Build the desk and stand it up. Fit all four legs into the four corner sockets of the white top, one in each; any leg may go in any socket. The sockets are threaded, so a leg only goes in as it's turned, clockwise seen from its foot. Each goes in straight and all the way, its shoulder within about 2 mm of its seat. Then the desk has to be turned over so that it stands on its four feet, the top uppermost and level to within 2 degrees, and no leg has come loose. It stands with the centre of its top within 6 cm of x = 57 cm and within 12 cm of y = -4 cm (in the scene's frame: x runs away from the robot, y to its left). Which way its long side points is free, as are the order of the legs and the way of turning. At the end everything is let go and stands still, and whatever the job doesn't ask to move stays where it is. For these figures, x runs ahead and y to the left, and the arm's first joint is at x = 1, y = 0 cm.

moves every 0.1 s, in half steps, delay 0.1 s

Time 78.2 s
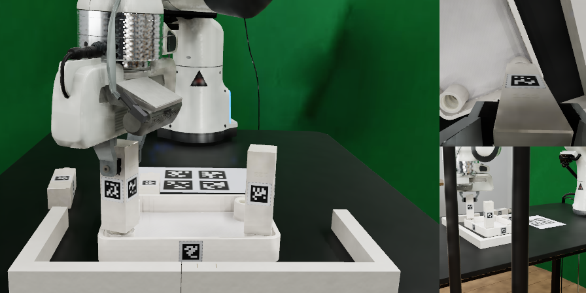C515 R474544388499600501466500406032e520432479

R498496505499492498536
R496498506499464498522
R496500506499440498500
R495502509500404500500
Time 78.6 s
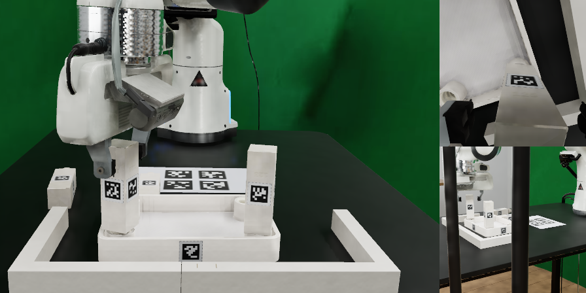C515 R474543388500600500480500402067e518431479

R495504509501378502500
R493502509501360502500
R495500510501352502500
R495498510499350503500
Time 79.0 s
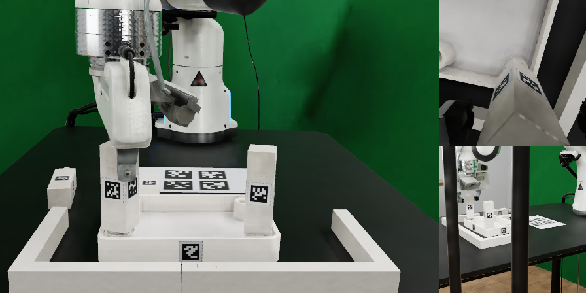C515 R474544388501600500546500411067e513428479

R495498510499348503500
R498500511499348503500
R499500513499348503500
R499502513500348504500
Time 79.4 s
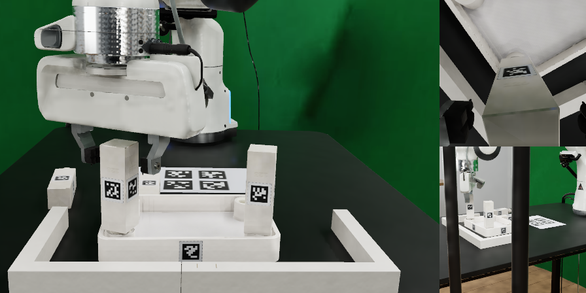C515 R474544388502600500596498472067e505425479

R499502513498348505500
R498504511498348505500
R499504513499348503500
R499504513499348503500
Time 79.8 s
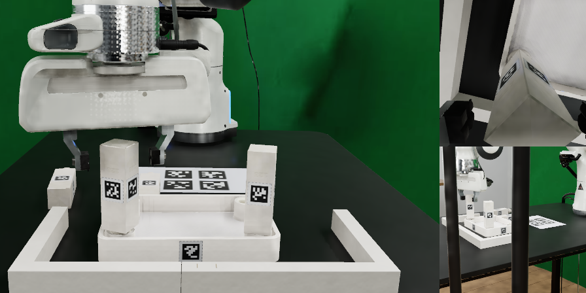C515 R474543388502600500587499550067e498423480

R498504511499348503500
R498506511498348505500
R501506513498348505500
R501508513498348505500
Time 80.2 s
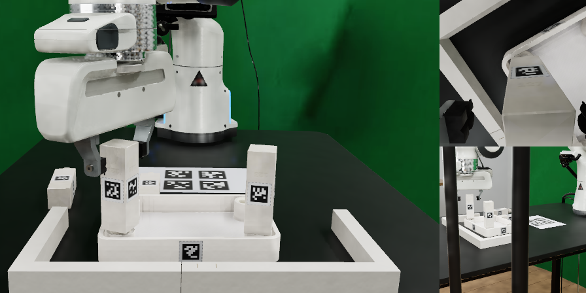C515 R473543388502600500524500597067e492421481

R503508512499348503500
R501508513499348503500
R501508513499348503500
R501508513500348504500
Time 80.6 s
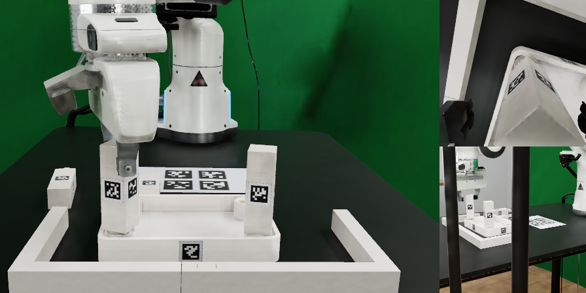C515 R473543388502600500447502585067e486421481

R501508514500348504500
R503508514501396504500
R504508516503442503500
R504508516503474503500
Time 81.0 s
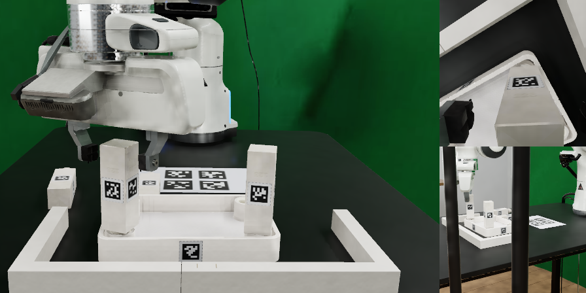C515 R473543387502600499408502539067e482421482

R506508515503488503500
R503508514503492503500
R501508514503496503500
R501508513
